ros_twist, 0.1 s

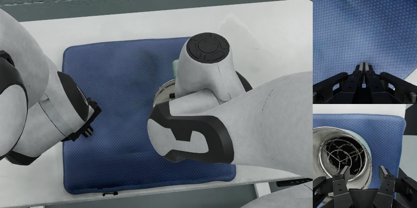R 282 -120 127, 5 1 -100, -100 1 -5, 52. L 343 125 44, 0 -22 -98, -66 73 -17, 1. Camera -121 7 984, 48 -6 -87, -13 -99 0

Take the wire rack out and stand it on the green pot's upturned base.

right_twist: {linear: {x: 0.119, y: -0.005, z: 0.036}, angular: {x: -0.02, y: 0.12, z: -0.34}}
right_gripper: {position: 0.065}
left_twist: {linear: {x: 0.000, y: 0.000, z: 0.000}, angular: {x: 0.00, y: 0.00, z: 0.00}}
left_gripper: {position: 0.000}
